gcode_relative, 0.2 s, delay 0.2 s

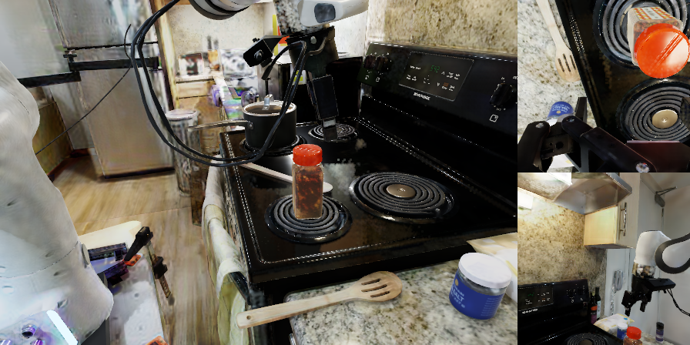R 479 -53 208, 16 -11 -98, 48 88 -2, 88. Camera 155 -475 394, 36 82 -45, 90 -43 -6

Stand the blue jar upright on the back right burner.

G91 G1 X11.1 Y-21.7 Z-6.3 A0.4 B0.8 C-0.1 S88.0
